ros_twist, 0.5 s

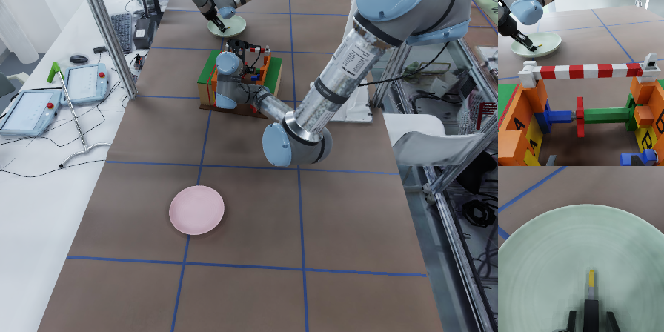R 608 -583 23, -41 -31 -86, -61 79 0, 34. L 460 -21 165, -11 -75 -65, -99 16 -3, 76. Camera 377 1112 1026, 3 -58 -82, -100 -4 0

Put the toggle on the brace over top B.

right_twist: {linear: {x: 0.001, y: 0.001, z: 0.000}, angular: {x: 0.00, y: 0.00, z: -0.02}}
right_gripper: {position: 0.000}
left_twist: {linear: {x: 0.000, y: 0.000, z: 0.000}, angular: {x: 0.00, y: 0.00, z: 0.00}}
left_gripper: {position: 0.076}
